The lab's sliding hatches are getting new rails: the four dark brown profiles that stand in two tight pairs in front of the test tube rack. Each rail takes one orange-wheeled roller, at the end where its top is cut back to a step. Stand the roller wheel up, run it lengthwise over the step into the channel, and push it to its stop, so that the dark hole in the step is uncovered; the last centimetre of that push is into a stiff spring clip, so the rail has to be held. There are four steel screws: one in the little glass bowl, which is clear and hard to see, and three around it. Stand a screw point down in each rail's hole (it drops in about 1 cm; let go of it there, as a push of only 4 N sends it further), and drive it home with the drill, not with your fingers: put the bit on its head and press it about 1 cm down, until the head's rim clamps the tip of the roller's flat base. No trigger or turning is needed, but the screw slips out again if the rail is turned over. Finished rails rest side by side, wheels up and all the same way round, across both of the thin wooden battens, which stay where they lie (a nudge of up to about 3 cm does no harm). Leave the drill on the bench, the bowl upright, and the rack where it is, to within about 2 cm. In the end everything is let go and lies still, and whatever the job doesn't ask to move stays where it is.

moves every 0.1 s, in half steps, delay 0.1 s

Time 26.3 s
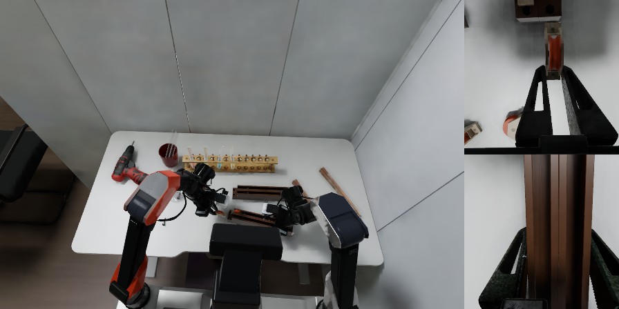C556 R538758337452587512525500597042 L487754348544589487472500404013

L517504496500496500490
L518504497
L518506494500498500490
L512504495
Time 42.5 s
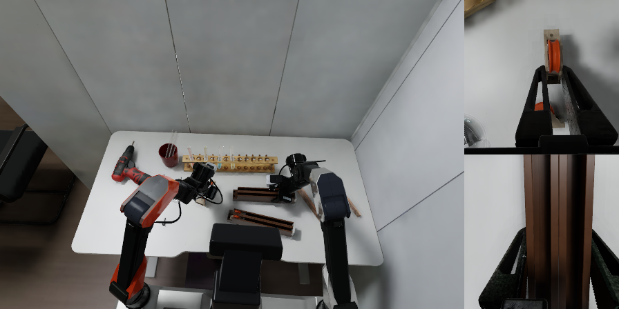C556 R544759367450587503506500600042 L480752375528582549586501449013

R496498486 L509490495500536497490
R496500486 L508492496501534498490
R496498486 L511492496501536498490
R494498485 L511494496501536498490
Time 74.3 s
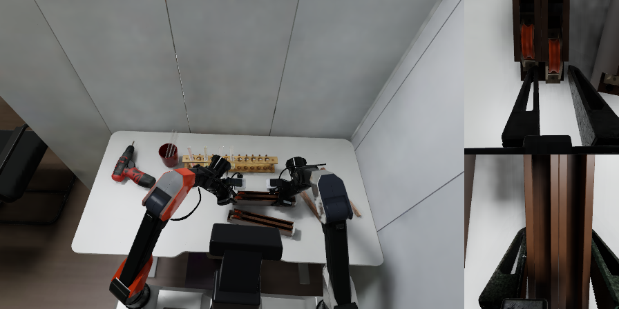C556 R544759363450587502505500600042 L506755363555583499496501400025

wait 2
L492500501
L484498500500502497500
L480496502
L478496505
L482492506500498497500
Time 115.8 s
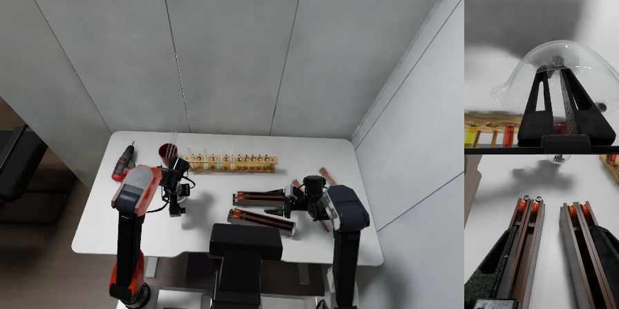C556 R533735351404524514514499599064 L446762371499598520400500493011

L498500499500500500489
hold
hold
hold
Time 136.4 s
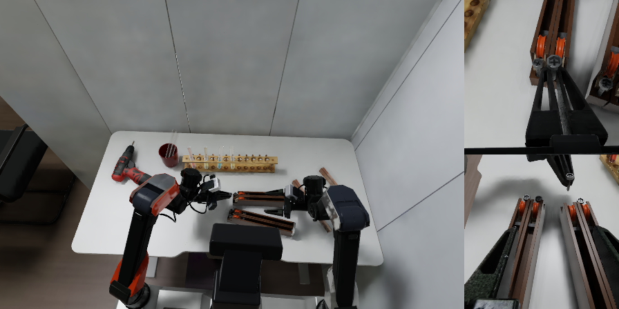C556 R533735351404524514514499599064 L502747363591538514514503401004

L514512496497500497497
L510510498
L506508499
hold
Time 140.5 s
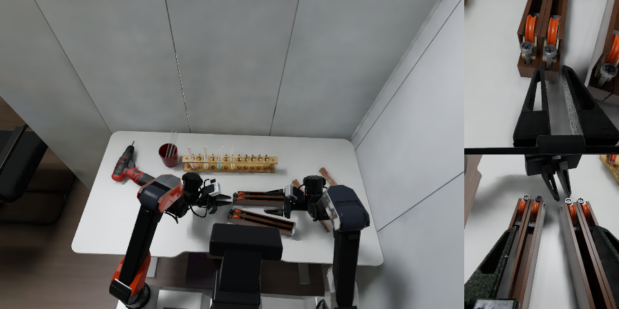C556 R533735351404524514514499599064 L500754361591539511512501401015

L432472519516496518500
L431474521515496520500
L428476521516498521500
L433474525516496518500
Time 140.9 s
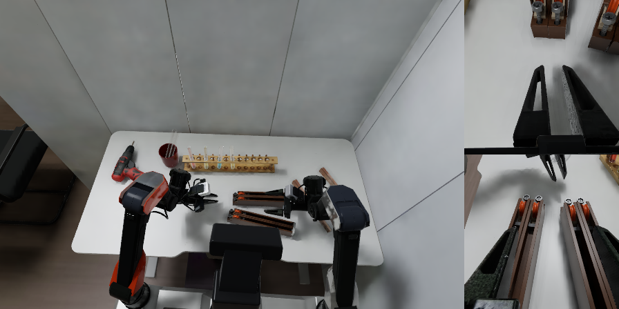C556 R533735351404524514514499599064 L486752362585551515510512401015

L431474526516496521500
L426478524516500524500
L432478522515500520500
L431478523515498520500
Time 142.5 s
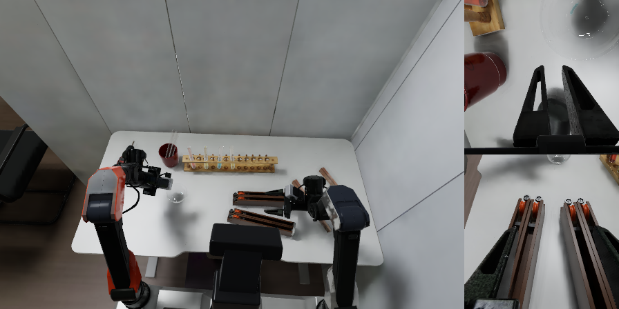C556 R533735351404524514514499599064 L434744377541586531479542412015

L425490521507504526500
L429492519506502524500
L432496519505504522500
L427498520504506527500
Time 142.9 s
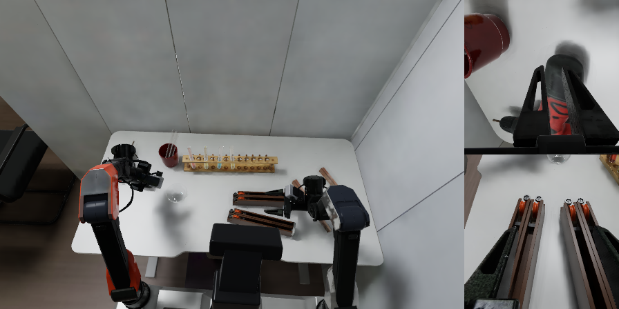C556 R533735351404524514514499599064 L421742381527590535468543415015

L431498518504504524500
L433500518502504523500
L436500517501504521500
L442502517500502518500
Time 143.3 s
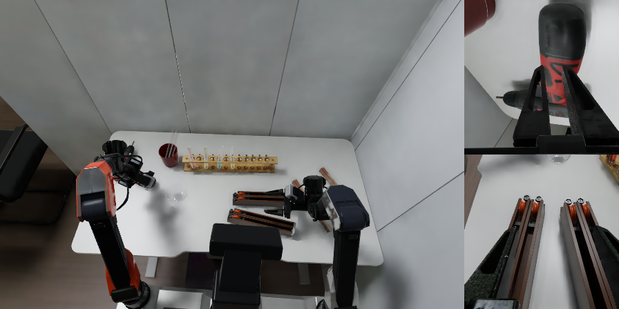C556 R533735351404524514514499599064 L408741384513592536457539419015

L453502513500502516500
L465510510500502513500
L474514510500500510500
L478514508499500507500
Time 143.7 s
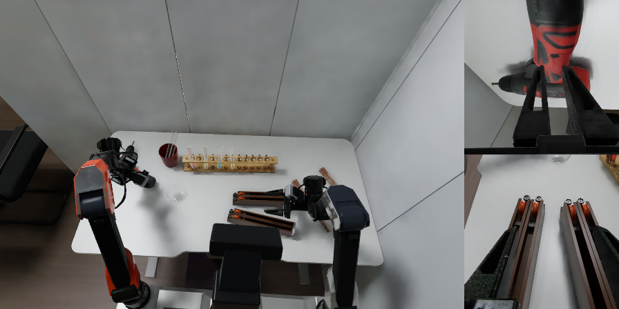C556 R533735351404524514514499599064 L400742387505593536451534420015

L481510507
L481508507501500506500
L484508507501502506500
L484510507501502506500
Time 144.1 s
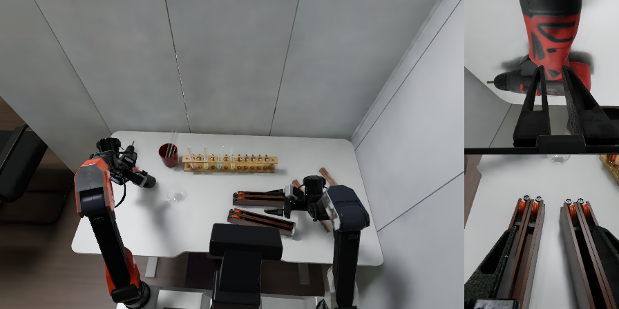C556 R533735351404524514514499599064 L398744388502593536449532420015

L482508506
L487506503
L492502501
L494500501
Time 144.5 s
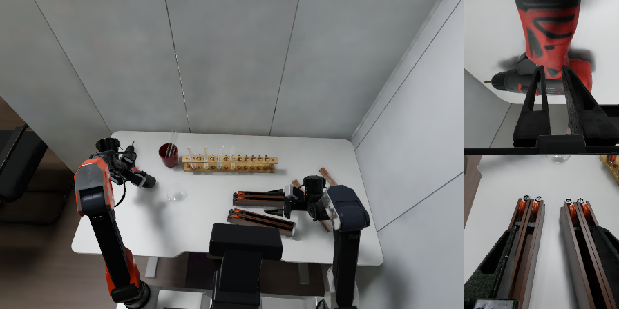C556 R533735351404524514514499599064 L396745389501593536448532420015

L494500501
L494500501
L494500501
L496498502
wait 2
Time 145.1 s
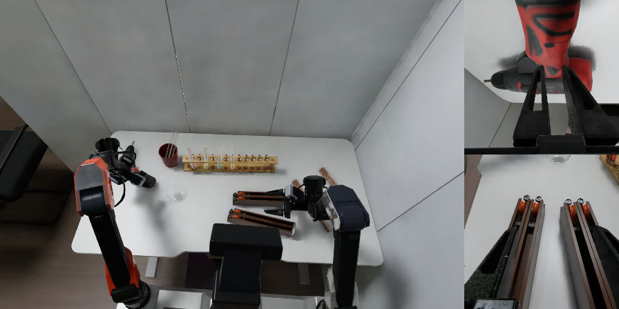C556 R533735351404524514514499599064 L395745390500593537448532421015

hold
hold
L500500497499500502540
L500500497499500502540
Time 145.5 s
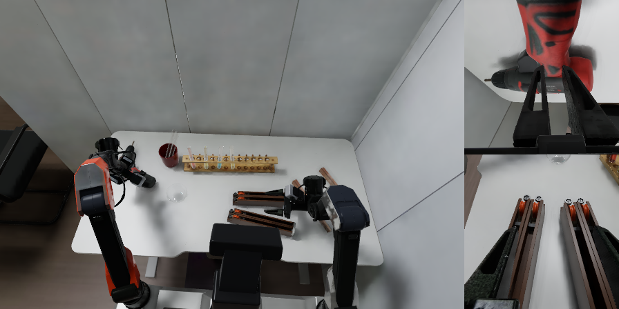C556 R533735351404524514514499599064 L395745390500593537448532420021

L501500498500500500540
L503500500500500500524
L503500500500500500512
hold
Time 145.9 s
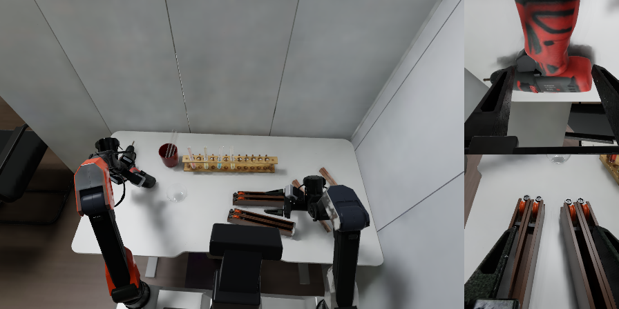C556 R533735351404524514514499599064 L395745390499593537448531420069

hold
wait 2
L505518507500498500500
L507534514500494500500
L508548515
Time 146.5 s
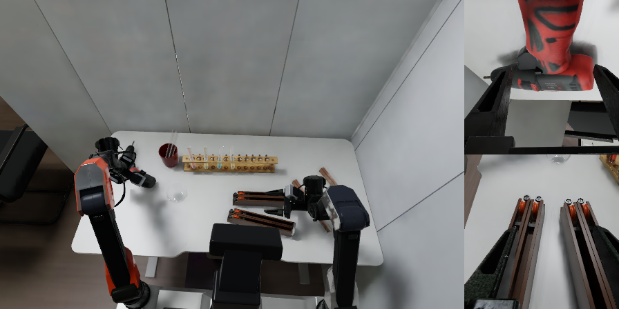C556 R533735351404524514514499599064 L395746391498592538449532420071

L508548512
L505536507
L503528505
L503524505
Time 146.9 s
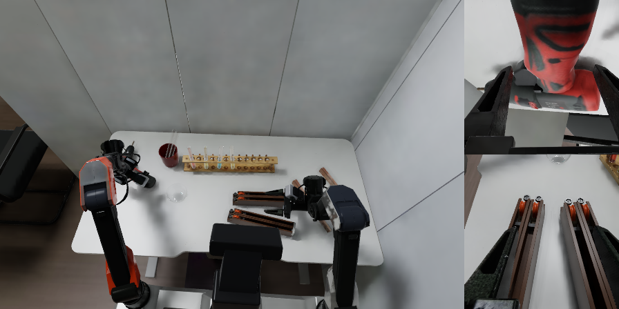C556 R533735351404524514514499599064 L395753393498593538450532419071

L503522505
L503520505
L503518505
L503518505
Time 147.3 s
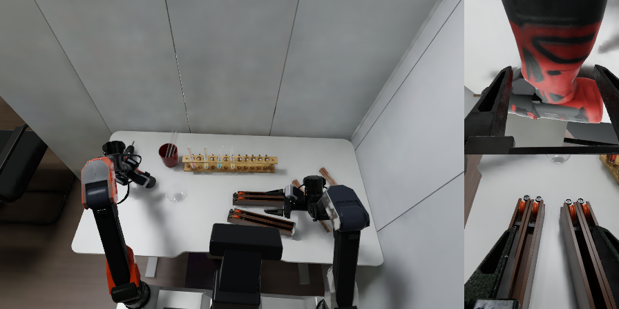C556 R533735351404524514514499599064 L395756394498593537450531419071

L503518505
L505514504
L504510501
L504504501
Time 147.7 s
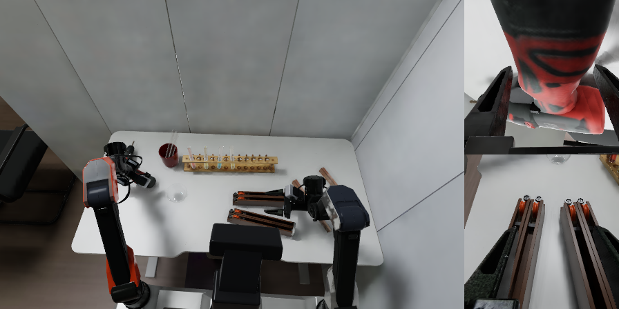C556 R533735351404524514514499599064 L395759395498593537450531419071

L504502501
L504502501
hold
hold
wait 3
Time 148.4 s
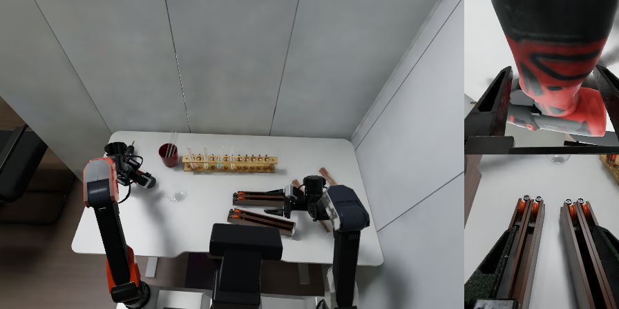C556 R533735351404524514514499599064 L395759395498593537450531419071

hold
L500500500500500500460
L500500500500500500460
L500500500500500500460
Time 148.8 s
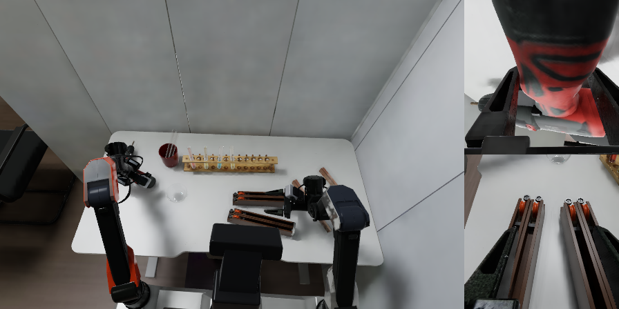C556 R533735351404524514514499599064 L396759395498593537450531419056

L498500499500500500460
L498500499500500500460
L497500500500500500460
hold
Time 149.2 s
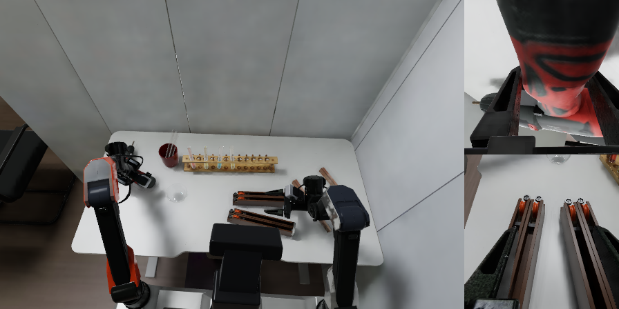C556 R533735351404524514514499599064 L396759396498593537450532419053

hold
L501460496
L504420495
L512390492503496497490
L515362507514492496490
L521344515523484491490
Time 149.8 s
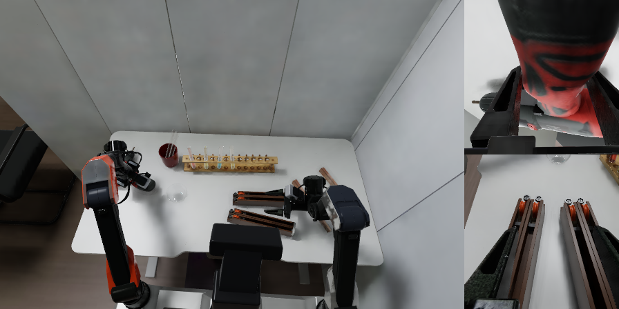C556 R533735351404524514514499599064 L397754389501597526454523414053

L533344507525476482490
L546358494521474478490
L552366484519474477490
L560378477518476476490
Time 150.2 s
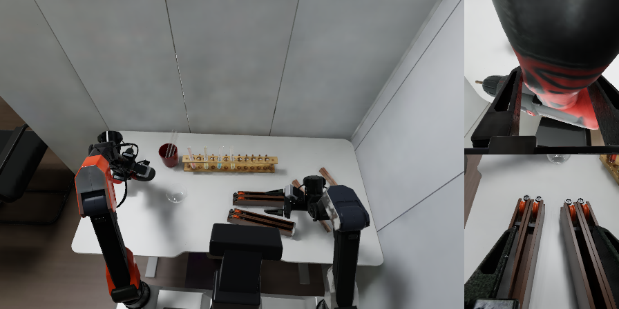C556 R533735351404524514514499599064 L404735385508595529476530408053

L567384470518476476490
L565400468515480479490
L561412467514484480490
L553424474514488483490
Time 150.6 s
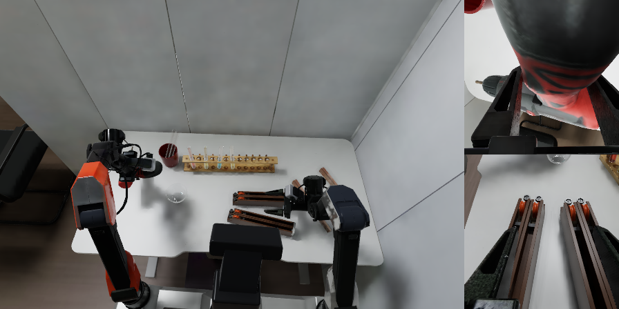C556 R533735351404524514514499599064 L416722377517593531500532405053

L554430472513488482490
L560434469512486479490
L558438470511488481490
L558438470511488481490
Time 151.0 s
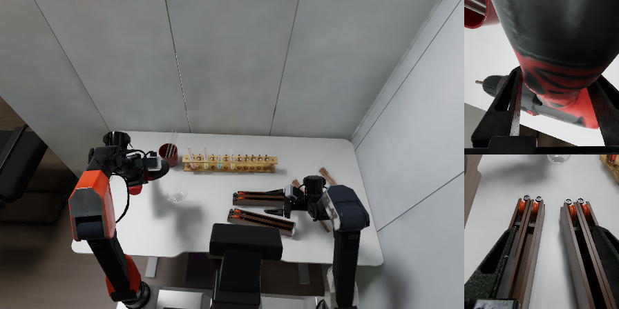C556 R533735351404524514514499599064 L425716370525592531517528405053

L561440467511486478490
L558444468511490481490
L561444467511492481490
L560446469511488478490
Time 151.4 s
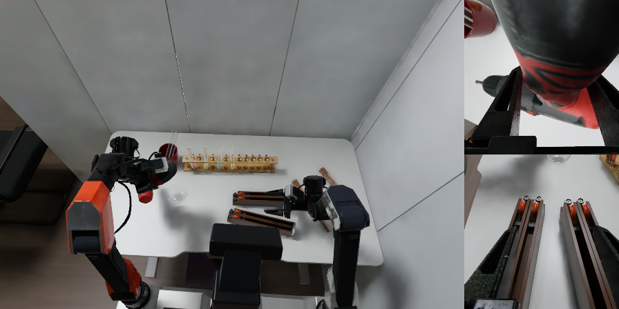C556 R533735351404524514514499599064 L435712362531590531532521408053

L558450470511492478490
L540456484512498486490
L533458488513498487490
L532460490512496486490
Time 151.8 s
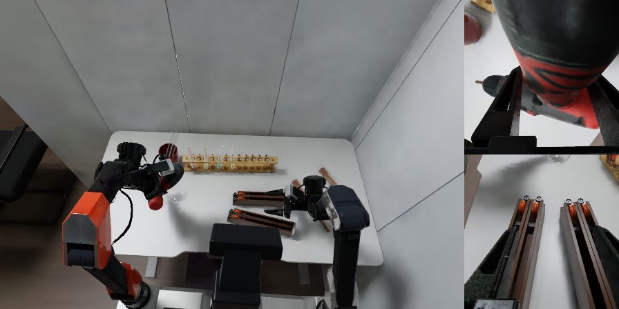C556 R533735351404524514514499599064 L443709356537587532542515410053

L533462488510498488490
L530462492510498488490
L527462496513500487490
L523464498513500490490
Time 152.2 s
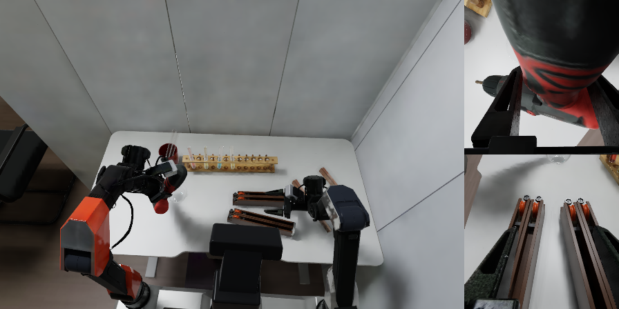C556 R533735351404524514514499599064 L448708353540586531546510412053

L523464498512500489490
L521464499512500489490
L521464499513500490490
L520466501513500490490
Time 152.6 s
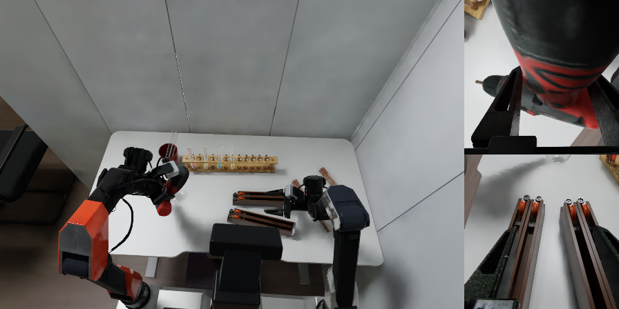C556 R533735351404524514514499599064 L450708351542585531549507413053

L515466504514502493490
L509468508515502494490
L508468509515502494490
L508468509514502493490
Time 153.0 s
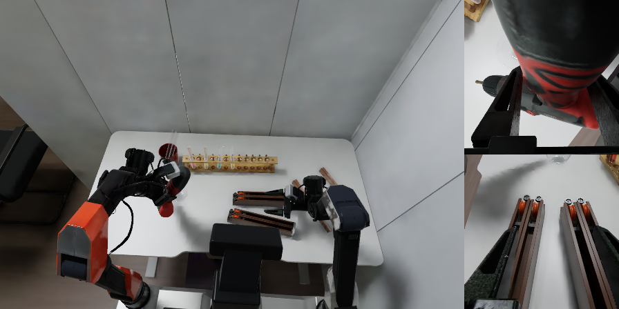C556 R533735351404524514514499599064 L451707350543585531550507413053

L508468509514502493490
L508468509514502493490
L508468509514502493490
L508468509514502493490
L508468509514502493490
L505474509511502496490
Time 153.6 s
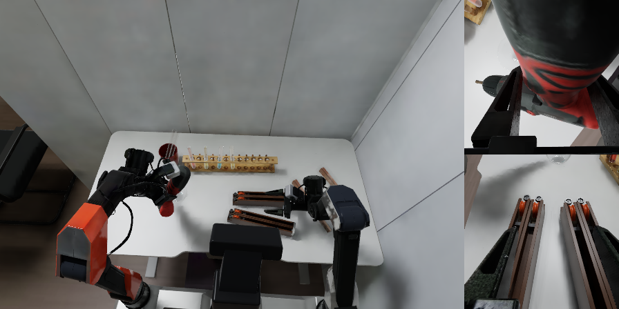C556 R533735351404524514514499599064 L452706350544584533549508413053

L503484505507502498490
L503492503
L502494501
L502494501
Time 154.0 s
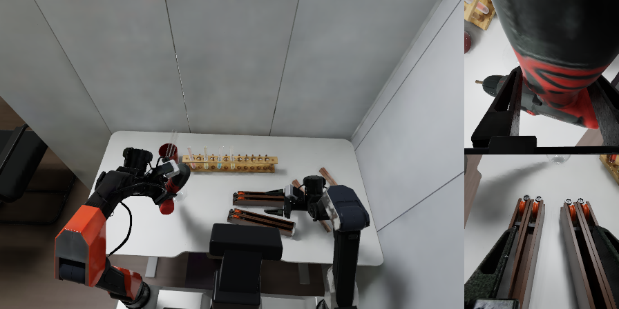C556 R533735351404524514514499599064 L452704351545582535549510413053

L502494501
L503494503
L502494501
L502496501
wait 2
L520494504491494490490
L538490508480488481490
L550492508474488478490
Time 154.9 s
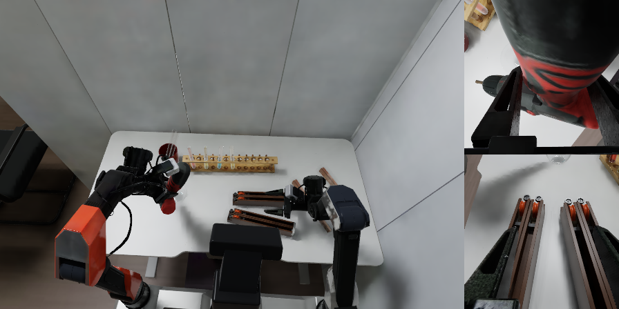C556 R533735351404524514514499599064 L454702351547581534553504415053

L549496510473488480490
L550498508471488479490
L550498508472488477490
L550498508472488477490
